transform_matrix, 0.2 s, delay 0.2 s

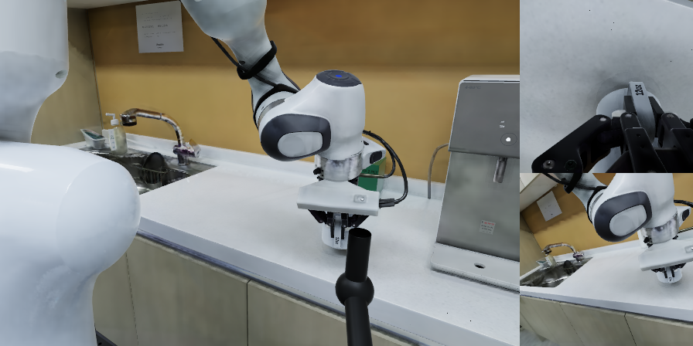R 532 -121 71, 34 7 -94, -26 97 -3, 13. Camera -111 -353 410, 79 53 -30, 56 -83 0
matrix: -0.903 -0.259 0.343 0.532 -0.252 0.965 0.067 -0.121 -0.349 -0.026 -0.937 0.071; gripper: 0.013

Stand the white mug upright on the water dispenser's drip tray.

matrix: -0.901 -0.241 0.361 0.527 -0.221 0.971 0.095 -0.118 -0.373 0.006 -0.928 0.106; gripper: 0.000
